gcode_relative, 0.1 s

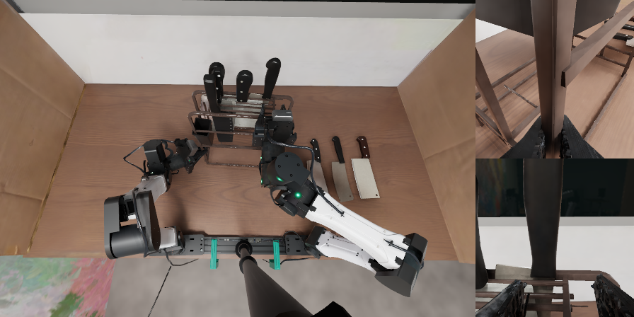R 317 -58 433, 99 -3 11, -3 -100 5, 43. L 334 156 141, 52 -81 -26, -84 -54 0, 11. Camera -8 39 895, 38 -1 -93, 0 -100 1

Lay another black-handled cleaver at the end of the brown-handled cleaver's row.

T1 G91 G1 X1.2 Y2.6 Z0.4 A0.0 B-0.2 C0.0 S44.2
T2 G91 G1 X0.0 Y0.0 Z0.0 A0.0 B0.0 C0.0 S0.0
